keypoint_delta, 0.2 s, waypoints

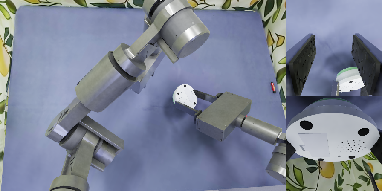R 217 684 188, -64 59 50, -74 -31 -59, 78. L 73 611 228, 5 100 -4, 53 1 85, 37. Camera 757, 10 96 27, 99 -10 0

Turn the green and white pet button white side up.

R502507501501509485527544477 L501499500500500496504501503
